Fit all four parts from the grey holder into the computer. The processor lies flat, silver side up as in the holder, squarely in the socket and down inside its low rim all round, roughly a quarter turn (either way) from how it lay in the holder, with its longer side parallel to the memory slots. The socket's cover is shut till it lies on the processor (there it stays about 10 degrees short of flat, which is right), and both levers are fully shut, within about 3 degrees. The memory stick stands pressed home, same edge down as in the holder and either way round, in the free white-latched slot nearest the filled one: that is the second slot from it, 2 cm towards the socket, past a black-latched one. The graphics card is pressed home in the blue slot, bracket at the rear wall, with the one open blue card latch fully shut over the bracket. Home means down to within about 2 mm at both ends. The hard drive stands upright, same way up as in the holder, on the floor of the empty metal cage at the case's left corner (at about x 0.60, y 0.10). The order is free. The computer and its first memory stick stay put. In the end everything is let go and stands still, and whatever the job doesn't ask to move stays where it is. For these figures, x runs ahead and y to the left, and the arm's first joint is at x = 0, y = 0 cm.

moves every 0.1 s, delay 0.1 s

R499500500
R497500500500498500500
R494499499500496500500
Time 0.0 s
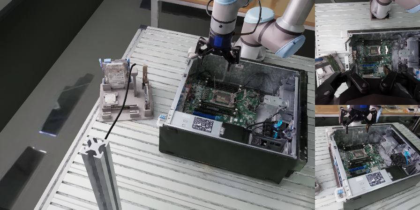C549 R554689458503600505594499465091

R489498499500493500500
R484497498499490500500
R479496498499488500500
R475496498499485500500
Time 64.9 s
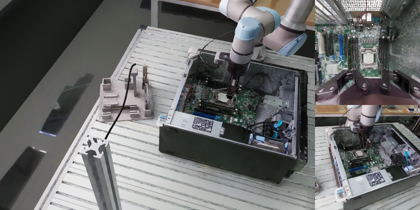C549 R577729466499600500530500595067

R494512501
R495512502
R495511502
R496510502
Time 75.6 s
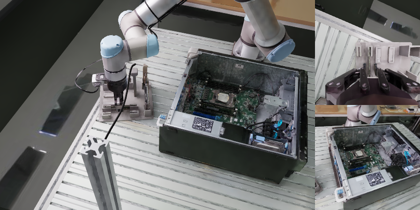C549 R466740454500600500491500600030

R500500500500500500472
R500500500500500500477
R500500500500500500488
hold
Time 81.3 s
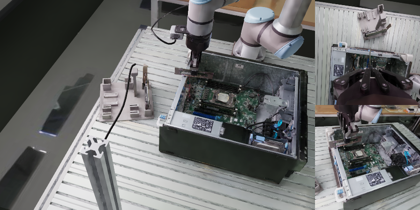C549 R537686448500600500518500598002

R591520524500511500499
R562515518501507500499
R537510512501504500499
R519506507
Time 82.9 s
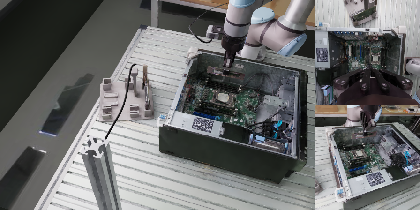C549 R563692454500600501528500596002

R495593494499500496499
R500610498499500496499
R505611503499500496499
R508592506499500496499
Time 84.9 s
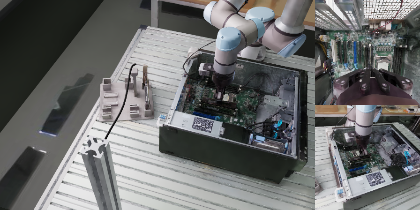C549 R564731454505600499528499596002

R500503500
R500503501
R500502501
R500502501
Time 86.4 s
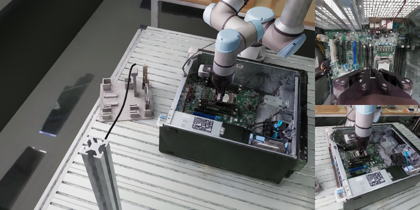C549 R564733454505600499528499596002

R498501501
R499502500
R499502500
R499502499
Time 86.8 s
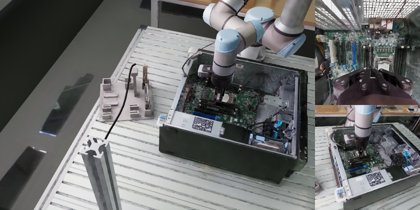C549 R564733455505600499528500596002

hold
R499502500
R500502501
R500502502
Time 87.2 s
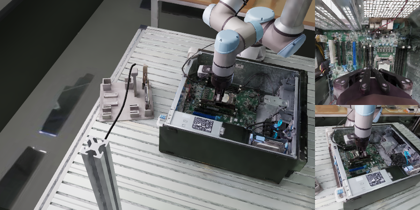C549 R563734455505600499528499596002

R500501502
R500501502
R500501502
R500502502
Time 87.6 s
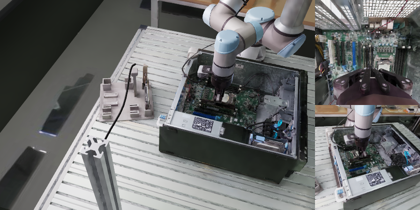C549 R563734455505600499528500596002

R501502502
R500502501
R500502500
R500502499
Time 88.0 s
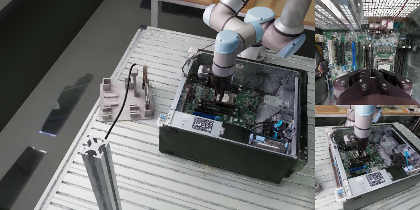C549 R563734455505600499528500596002

hold
hold
hold
hold
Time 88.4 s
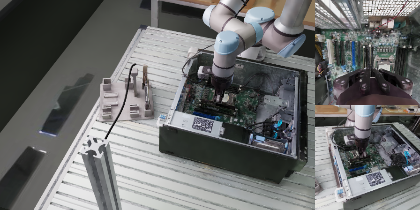C549 R564735455506600499528500596002

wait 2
R499501500501500502499
R499501500501500503499
R500502500501500504499
R500502500501500504499
R500503500501500504499
R501503501501500503498
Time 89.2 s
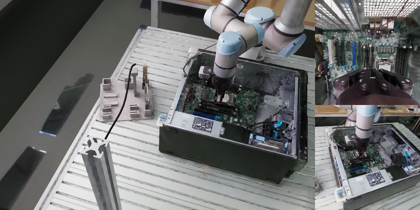C549 R563735454503600499528500596002

R501503501
R501503501
R501502501
R501503501
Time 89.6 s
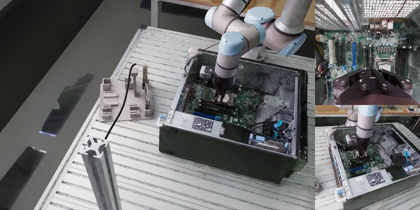C549 R563735455500600500528500596002

R501503501
R501502501
R501502501
R501502501
R501502501
R501502501
R501502501
R501502501
R501501501500500500514
R500500501500500500505
R500494501500500500505
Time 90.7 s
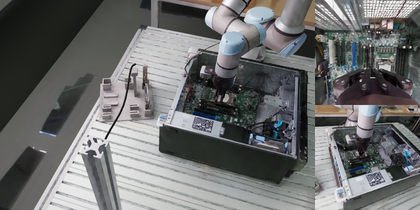C549 R563735454500600500528500596002

R500488501500500500505
R499483500
R499479499500500500525
R499476498500500500530
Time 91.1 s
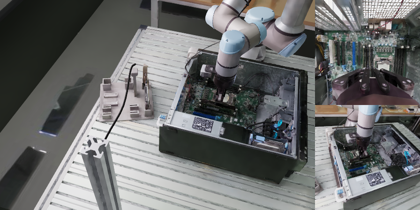C549 R564733455500600500528500596007

R499475498500500500529
R499474498500500500529
R499480498500500500521
R499486499500500501507
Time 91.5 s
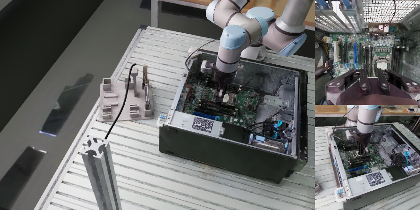C549 R564728455501600500528500596033

R499491499
R499495499
R499496499
R499497499
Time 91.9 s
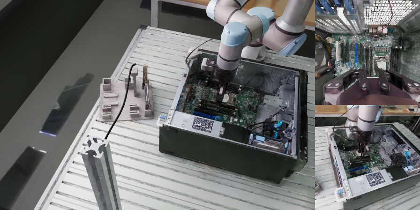C549 R564726455500600500528500596036

R499498499
hold
hold
hold
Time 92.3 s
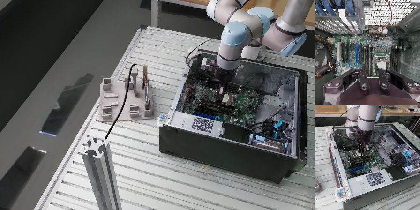C549 R563725454500600500528500596036

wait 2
R496492499500502499500
R487470497500506500500
R476440497500511500500
R469412498500515500500
R469398502500517500500
R475408505500515500500
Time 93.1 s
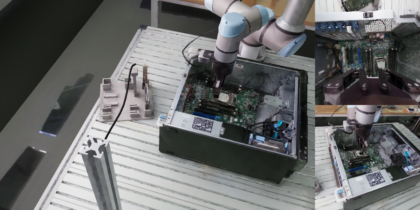C549 R558713454500600500535500594036

R484432505500511500500
R491458504500507500500
R496477503500504500500
R498489501
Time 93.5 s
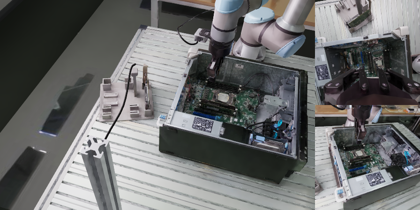C549 R554695454500600500544500590036

R499495501
R500498501
hold
hold
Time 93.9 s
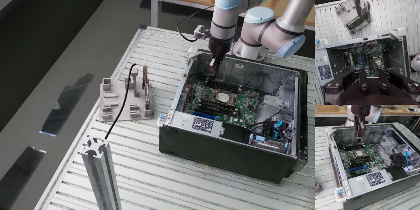C549 R553693455500600500546500589036

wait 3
R495500499500502500500
R482499498500508500500
R463497497501518500500
R440494496501528500500
R418493498502539501500
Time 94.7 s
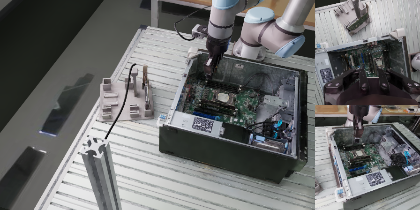C549 R550693455500600500551500586036

R399494502502547501500
R386497508502552501500
R380500514502555501500
R381503520502554502500
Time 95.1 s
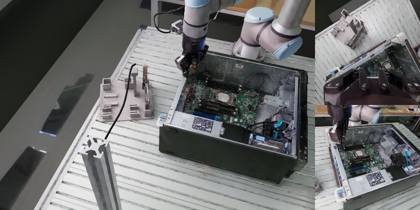C549 R528691454499600502578499562036

R389506524502550502500
R405507524502543501500
R428507520502533501500
R453505514501522500500
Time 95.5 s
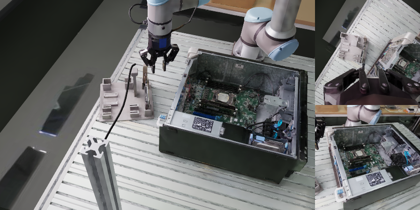C549 R501692459499600504597500525036

R472504509501513500500
R486502505501506500500
R493501503
R496501501
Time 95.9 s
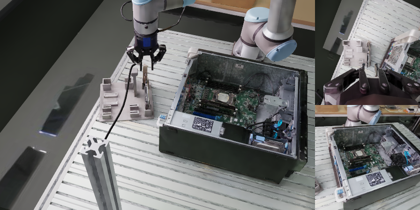C549 R492693462500600505599500511036

R498501501
hold
hold
hold
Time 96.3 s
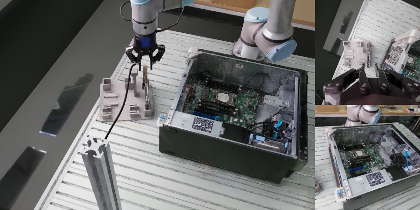C549 R492694462500600505599500510036

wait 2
R499511499
R496538498
R495574497
R497604498500501500500
R501616500
R505603501
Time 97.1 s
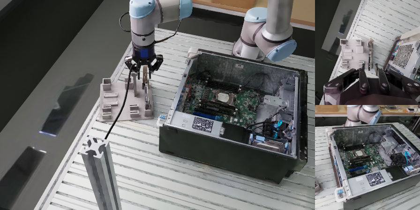C549 R490708462500600505599500510036

R506574502
R506545501
R504524501
R503512500
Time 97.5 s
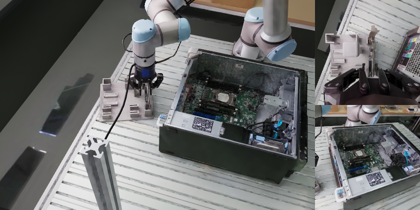C549 R491728462500600505600500509036

R502506500
R501503500
hold
hold
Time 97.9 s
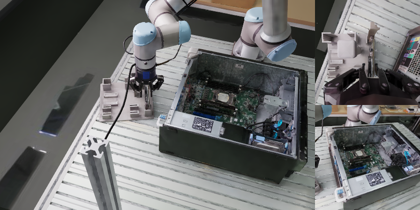C549 R492730462500600505600500509036

hold
hold
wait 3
R500499500500500500464
R500499500500500500464
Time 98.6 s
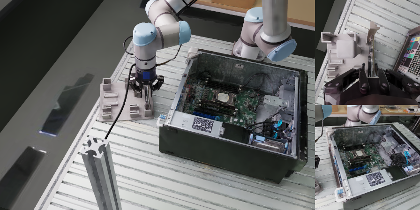C549 R492730462500600505600500509036

R500499500500500500464
hold
R499499499500500500473
R499499499500500500484
